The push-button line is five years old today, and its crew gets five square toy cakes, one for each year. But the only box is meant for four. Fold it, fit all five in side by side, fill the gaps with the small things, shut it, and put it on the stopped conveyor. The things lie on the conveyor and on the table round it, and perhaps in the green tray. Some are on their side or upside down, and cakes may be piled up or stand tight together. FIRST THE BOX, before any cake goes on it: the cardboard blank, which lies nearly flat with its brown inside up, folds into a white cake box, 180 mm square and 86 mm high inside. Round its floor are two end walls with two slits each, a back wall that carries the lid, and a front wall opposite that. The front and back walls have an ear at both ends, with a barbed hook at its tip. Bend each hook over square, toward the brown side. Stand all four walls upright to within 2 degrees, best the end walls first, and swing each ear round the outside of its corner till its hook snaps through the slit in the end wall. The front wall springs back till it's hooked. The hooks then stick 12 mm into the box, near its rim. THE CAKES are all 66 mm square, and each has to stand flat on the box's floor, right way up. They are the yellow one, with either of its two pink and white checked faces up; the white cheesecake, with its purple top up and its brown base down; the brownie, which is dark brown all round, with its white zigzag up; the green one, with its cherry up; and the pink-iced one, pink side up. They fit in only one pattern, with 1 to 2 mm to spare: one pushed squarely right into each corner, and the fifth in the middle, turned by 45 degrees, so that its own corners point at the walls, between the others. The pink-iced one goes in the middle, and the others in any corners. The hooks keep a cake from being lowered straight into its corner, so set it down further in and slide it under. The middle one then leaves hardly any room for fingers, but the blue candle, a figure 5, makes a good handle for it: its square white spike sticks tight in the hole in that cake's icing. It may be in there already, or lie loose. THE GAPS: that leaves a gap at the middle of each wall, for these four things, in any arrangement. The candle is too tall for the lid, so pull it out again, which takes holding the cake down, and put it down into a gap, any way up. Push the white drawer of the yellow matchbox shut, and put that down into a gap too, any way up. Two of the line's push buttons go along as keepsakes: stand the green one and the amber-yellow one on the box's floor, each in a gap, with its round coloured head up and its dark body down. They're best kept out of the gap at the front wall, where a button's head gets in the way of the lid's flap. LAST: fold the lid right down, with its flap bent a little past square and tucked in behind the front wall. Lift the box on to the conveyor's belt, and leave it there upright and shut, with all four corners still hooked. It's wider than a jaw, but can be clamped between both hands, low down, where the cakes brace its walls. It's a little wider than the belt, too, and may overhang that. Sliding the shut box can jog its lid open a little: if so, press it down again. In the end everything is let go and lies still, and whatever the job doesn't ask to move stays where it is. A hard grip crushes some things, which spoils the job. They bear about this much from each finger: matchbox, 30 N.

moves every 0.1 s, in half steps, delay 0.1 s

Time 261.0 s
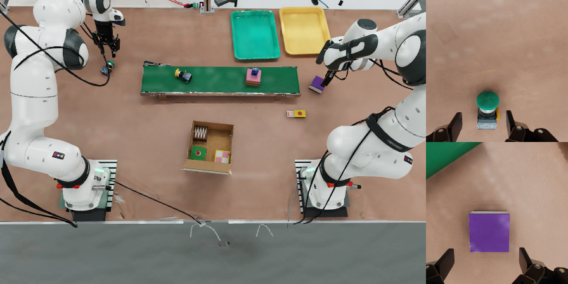C571 R637764428501600500551500586086e632615346 L362766460485589458594500466061e372655381

R502564506 L499530476502514500500
R502562508 L501526480502512498500
R502556510 L501522484502510498500
R502552512 L500522488502510498500
R504544514 L500520490502510498500
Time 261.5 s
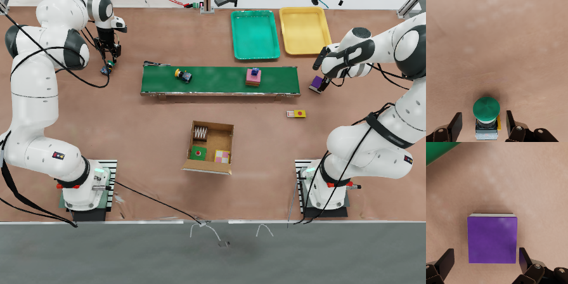C571 R636773427500600499551500586086e634618351 L361772457483589458593501464061e373655381

R504534514 L500520492502508498500
R505524516 L500520492502508498500
R505518518 L500524494502508498500
R505516518 L500526494502508498500
R505516518 L500528494502508498500
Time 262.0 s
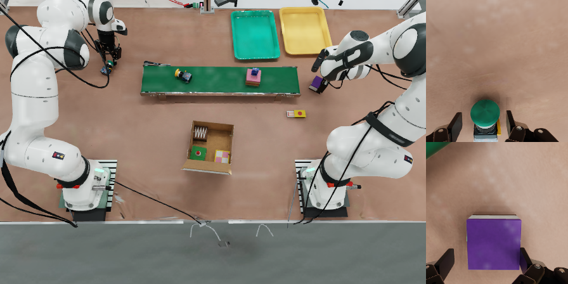C571 R636775427500600499551500586086e635620354 L361775456483589458593501464061e373655381

R504516514 L500524496502508498500
R502514510 L500518498502508498500
R502510504 L502512498504508498500
L502508500504508498500
L502506500504508498500
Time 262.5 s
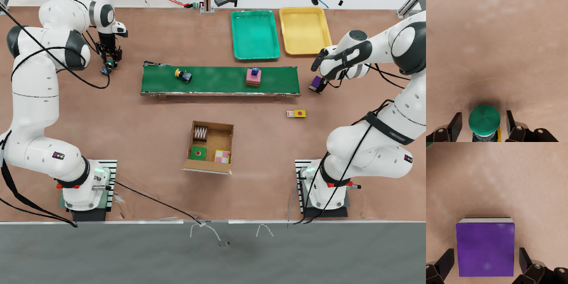C571 R637778428500600499552501585086e636622356 L361777455483589458593501464061e373656381

R500494498 L502504498502508498500
R500494498 L502502496502506498500
R500494498 L502498496
R500494498 L500494496
R500494498 L500492496
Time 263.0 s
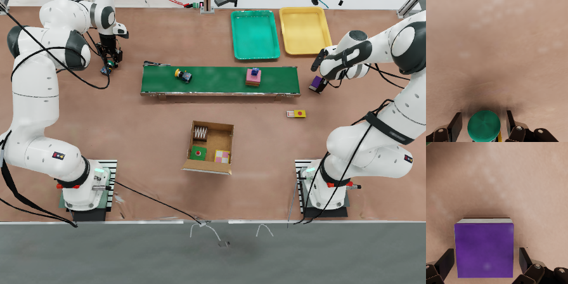C571 R637778429500600499552501585086e636622357 L361779456482590460592501461061e373656381

R500494498 L500490496
R500494498 L500492496
R500494498 L500494498
R500496496
R498496496
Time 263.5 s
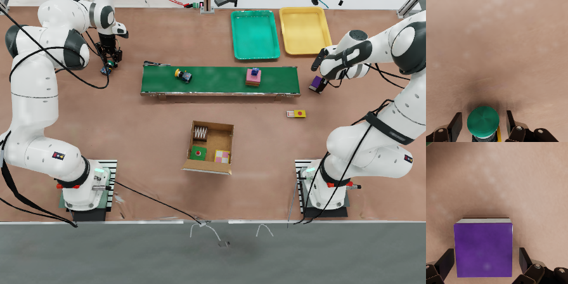C571 R637777429500600499552501585086e636622356 L361778455482590460592500461061e373655380

R498498494
R498500494
R498500492
R498500494
R498500494
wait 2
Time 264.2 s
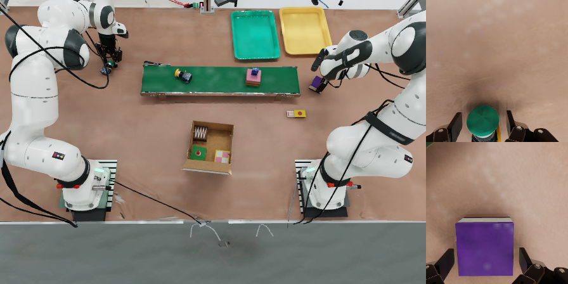C571 R637777428500600499552501585086e636621356 L361778455482590460592500461061e373654380

hold
hold
hold
R500500500500500500466 L500502502500500500464
R500500500500500500466 L500502502500500500464
R500500500500500500467 L500502502500500500465
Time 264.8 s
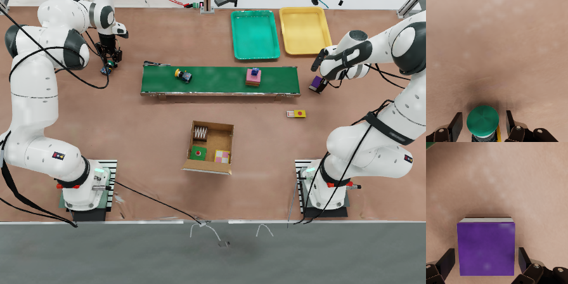C571 R637777428500600499552501585067e636621356 L361778455482590460592500461043e373654380

R502500500500500500484 L500502502500500500482
R502500500500500500485 L500502502500500500486
R502500502500500500485 L500502502500500500486
L500502502500500500486
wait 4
R502470502 L500470502
R502438502 L500438502
R486408500502504502490 L514408502498508490490
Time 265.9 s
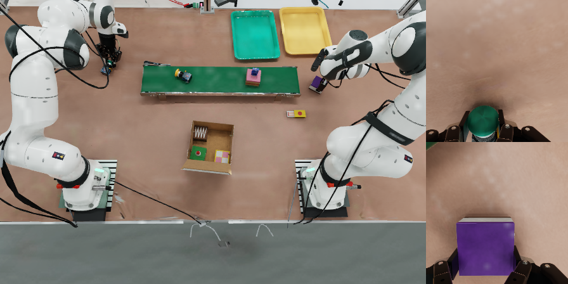C571 R637775428500600499552501585067e634620353 L361777456482590460592501461040e373653380

R470388497502506502490 L526380499497514480490
R432390486502512502490 L542376497495520468490
R401398475502516502490 L558382496495522458490
R391420468502518502490 L560408494496520454490
R391436468500518504490 L556432494496518456490
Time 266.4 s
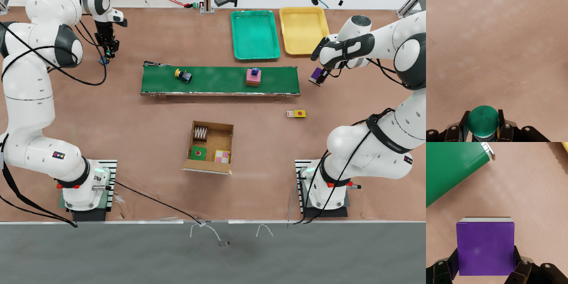C571 R626757428501600499558500581067e628613341 L367759459490592462584488448040e371647377

R401448473500520504490 L552448494497516460490
R431464482502516504490 L542464491497510468490
R430468486502516506490 L544466492497510468490
R423470483502518506490 L546462492497512466490
R409466481500518506490 L550458494497514464490
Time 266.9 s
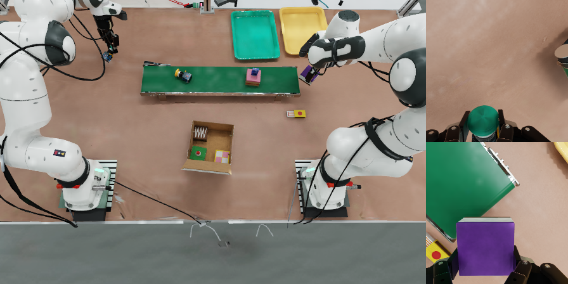C571 R612750424502600499566499575067e621610332 L373755460502593463575474439040e368645376

R423470483502514506490 L542460493499510470490
R419470483502514506490 L542460493499510470490
R417470481502518506490 L546460494499510466490
R405470477502520506490 L550460494499514464490
R421474481502516506490 L540462493499510470490
